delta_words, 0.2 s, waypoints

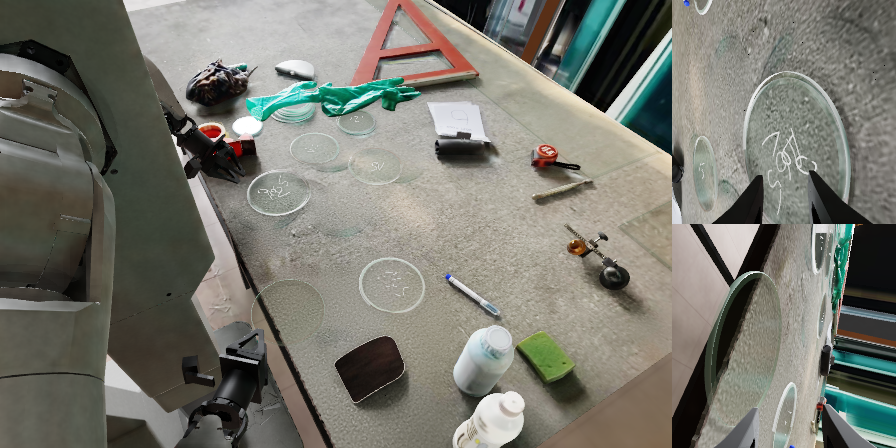R -138 731 346, 20 30 93, 5 -95 30, 34. L -243 731 788, 76 56 -34, -61 79 -6, 24. Camera 804, 0 76 65, 100 0 0

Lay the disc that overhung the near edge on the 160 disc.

R left 7 down 2 near 1 tipleft 1 open 1 L left 2 up 7 away 9 ccw 1 tipleft 1 open 1
